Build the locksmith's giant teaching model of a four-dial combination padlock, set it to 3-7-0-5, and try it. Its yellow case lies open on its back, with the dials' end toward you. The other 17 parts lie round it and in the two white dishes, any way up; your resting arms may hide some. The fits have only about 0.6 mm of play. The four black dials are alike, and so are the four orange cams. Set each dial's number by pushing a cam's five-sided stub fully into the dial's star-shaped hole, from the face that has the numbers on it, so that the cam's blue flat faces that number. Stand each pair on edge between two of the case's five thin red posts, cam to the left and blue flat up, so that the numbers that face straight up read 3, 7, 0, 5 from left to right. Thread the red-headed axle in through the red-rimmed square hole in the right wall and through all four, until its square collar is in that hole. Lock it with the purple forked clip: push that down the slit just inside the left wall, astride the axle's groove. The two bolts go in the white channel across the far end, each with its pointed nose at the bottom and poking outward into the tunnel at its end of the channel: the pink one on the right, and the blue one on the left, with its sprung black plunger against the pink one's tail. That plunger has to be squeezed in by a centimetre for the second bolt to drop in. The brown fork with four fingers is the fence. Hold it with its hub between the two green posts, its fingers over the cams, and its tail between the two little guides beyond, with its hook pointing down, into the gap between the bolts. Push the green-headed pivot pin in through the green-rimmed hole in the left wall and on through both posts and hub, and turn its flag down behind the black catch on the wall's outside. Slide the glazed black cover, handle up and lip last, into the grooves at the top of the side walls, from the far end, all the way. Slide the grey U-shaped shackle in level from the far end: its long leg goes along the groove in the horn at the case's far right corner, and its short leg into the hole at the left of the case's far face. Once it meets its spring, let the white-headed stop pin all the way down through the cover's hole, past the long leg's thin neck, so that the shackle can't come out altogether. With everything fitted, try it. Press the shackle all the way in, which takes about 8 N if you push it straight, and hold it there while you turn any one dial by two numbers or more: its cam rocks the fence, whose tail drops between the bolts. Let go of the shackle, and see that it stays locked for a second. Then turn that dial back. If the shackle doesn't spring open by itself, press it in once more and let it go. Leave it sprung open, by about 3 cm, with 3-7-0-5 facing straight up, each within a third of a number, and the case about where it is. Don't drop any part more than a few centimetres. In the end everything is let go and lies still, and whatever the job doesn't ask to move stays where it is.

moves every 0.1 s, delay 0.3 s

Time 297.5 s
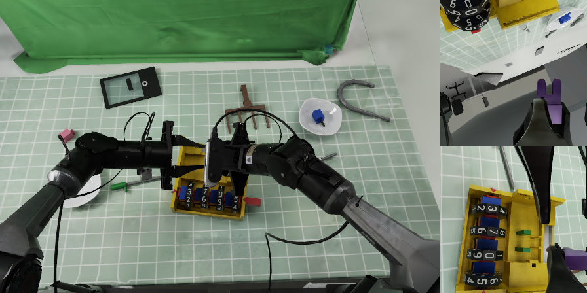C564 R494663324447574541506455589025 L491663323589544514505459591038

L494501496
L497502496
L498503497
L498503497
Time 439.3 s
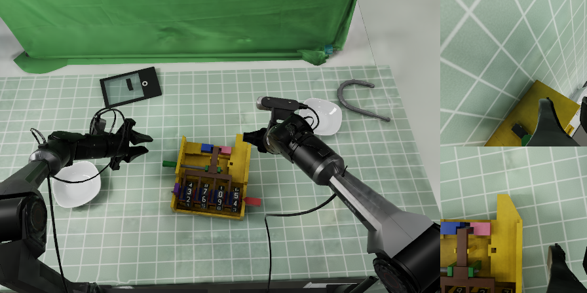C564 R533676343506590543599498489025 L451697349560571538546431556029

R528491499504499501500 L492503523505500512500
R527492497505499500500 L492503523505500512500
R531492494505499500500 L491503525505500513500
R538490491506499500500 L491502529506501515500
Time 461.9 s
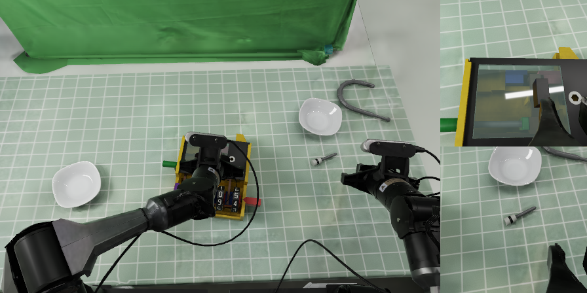C564 R580666322515574565599490489025 L496684334511572569599500484027

L498501499
hold
hold
hold
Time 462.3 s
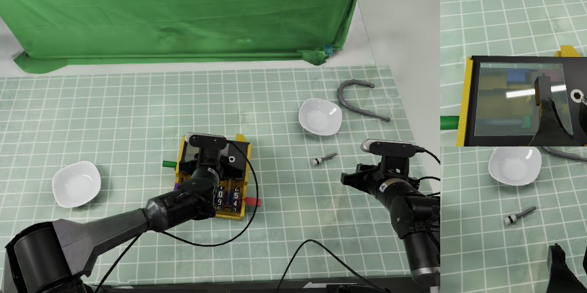C564 R580666322515574565599490489025 L495685333510572568599501485027

hold
R503505512499500500507 L487498499499499500500
R505510524498501500507 L473495497499497500500
R506513535498501501500 L462494495499496500500
R508515538498502501500 L457493495499495500500
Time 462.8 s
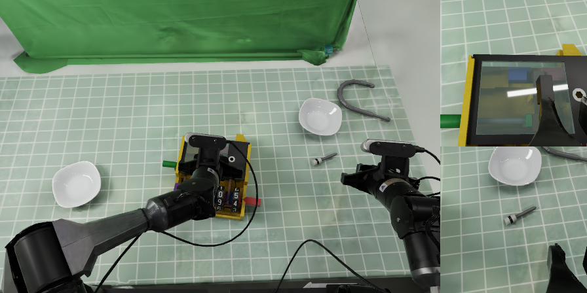C564 R580666323515574566599490489028 L494685333510573568599501485027

R509515538 L456494495499496500500
R509514538498502501500 L457493495499496500500
R509514540 L457493495498496500500
R509514540498501501500 L457493494498496500500
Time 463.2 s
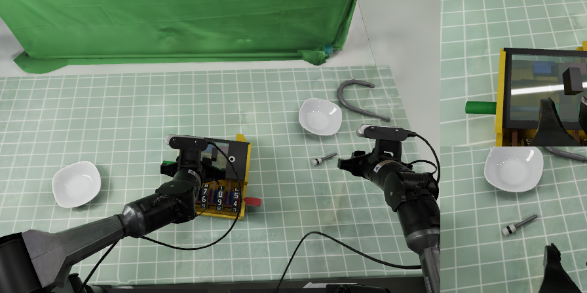C564 R582673334515577561599490488032 L481682330506573568599502489027

R509515539498502501500 L457493494499496500500
R509515539497502501500 L456494494499496500500
R509515539497502501500 L456494494499496501500
R507509526 L472496496
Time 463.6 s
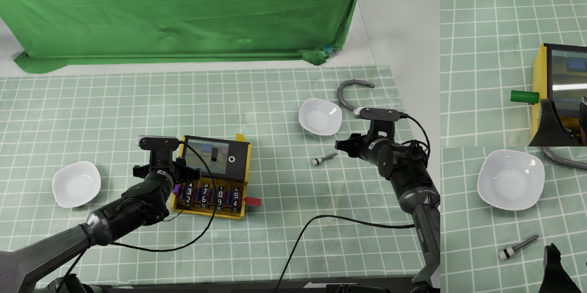C564 R584677346515579559599491487032 L468680328503574567600502493027

R508510525499502501500 L472495496499498500500
R509512528498502501500 L467495495499497500500
R510515535497502501500 L459493494499496500500
R507510524498502501500 L472496497
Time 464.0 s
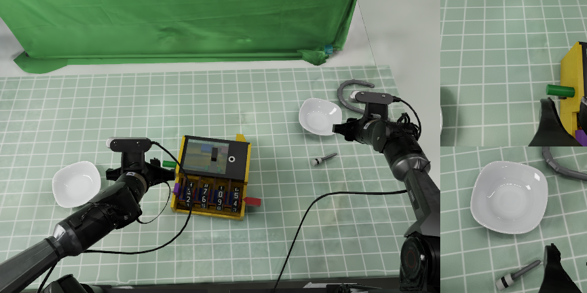C564 R586683358515581556599491487032 L455677326500575566600502497027

R507511523497502501500 L472495497499498500500
R508512526496502502500 L468494496499498500500
R510515533496502502500 L461492495500497500500
R508511521497502501500 L474495497
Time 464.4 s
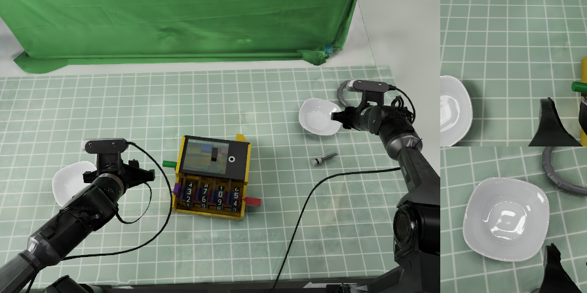C564 R588687368515583554599491486032 L443675324497576565600503502027

R507511521497502501500 L474495497500498500500
R508512526496502501500 L469493497
R509514533496502501500 L462491496500497500500
R510516533495502501500 L466491497
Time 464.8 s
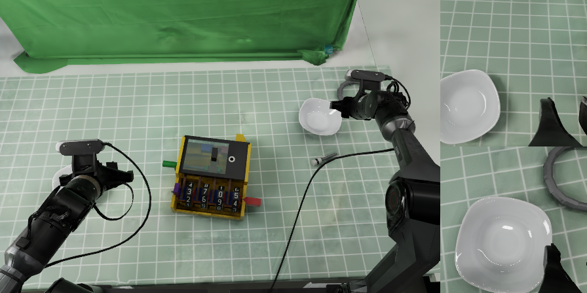C564 R590691378515584552599492485032 L432673322494577563600504505027

R510515530495503501500 L473492498501498499500
R509512525496502501500 L479492500
R508509519496502501500 L483492501
R507506511497502500500 L489492502
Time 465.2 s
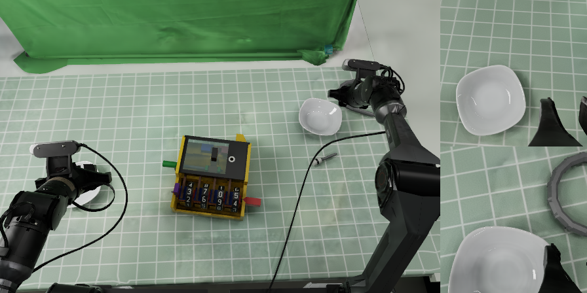C564 R592697390514586548599493484032 L420672319492578561600504509027

R507504508 L494492503
R507504507 L497493504
R507503508498501500500 L498493505
R507503506 L498494505
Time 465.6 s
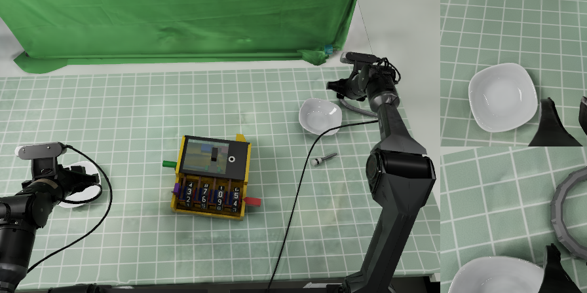C564 R593700396514588546598493483032 L416671318492579561600503508027

R507502505 L497494505502498500500
R506502504 L498495504
R506502505498501500500 L499497503
R506502504 L499499502
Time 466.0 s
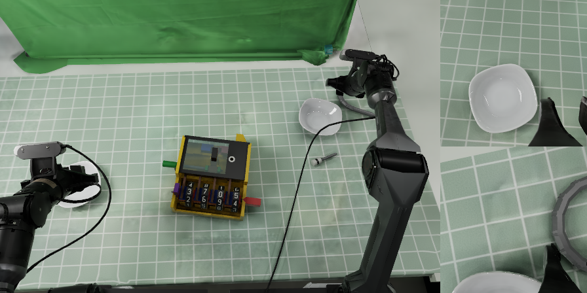C564 R594701400514588546598493483032 L416671318493578562600503508027

R505501500
R505500498
R505498497
R505498497
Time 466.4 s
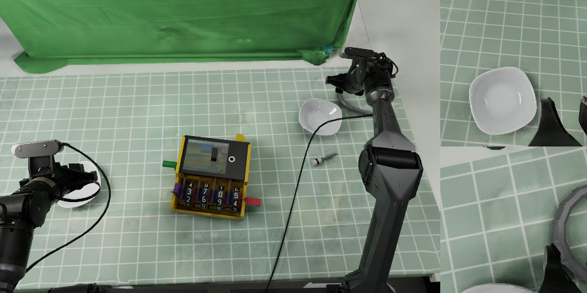C564 R595703402514588545598493483032 L416670319492578562599502510027

R505498497
R505498497
R504498498
R503498499
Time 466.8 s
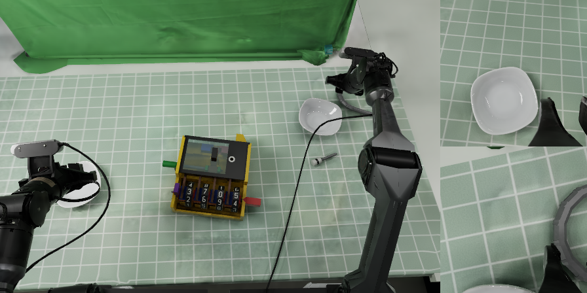C564 R595703402514589544598493483032 L416669319492578562599503510027

R501498500
hold
hold
hold
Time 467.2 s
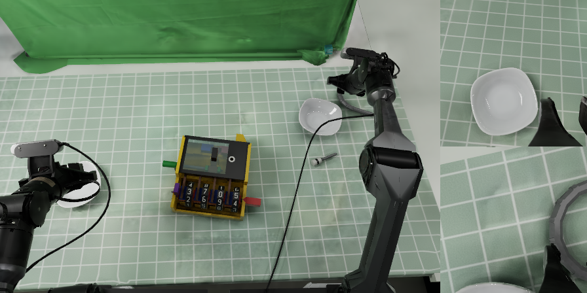C564 R596703401514589543598493482032 L416669319492577563599503510027

R501504503
R501510506
R502517508
R502521508
R502521507500501500500
R502514505
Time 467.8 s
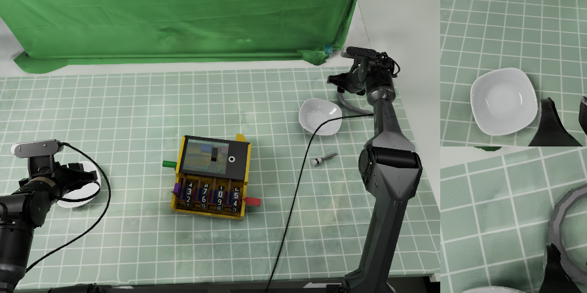C564 R596704403514589544598493482032 L416669319492577563599503510027

R501511506
R501509506
R501510507
R501511506
